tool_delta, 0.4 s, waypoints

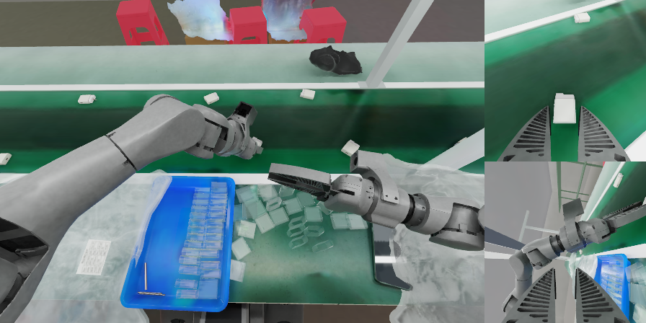R 64 384 206, -95 -2 30, 4 99 17, 36. L 23 564 408, 29 82 49, 86 0 -52, 54. Camera 585, -2 85 52, 100 2 0

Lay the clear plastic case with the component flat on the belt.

R500500500500500500501 L510501475500500500501
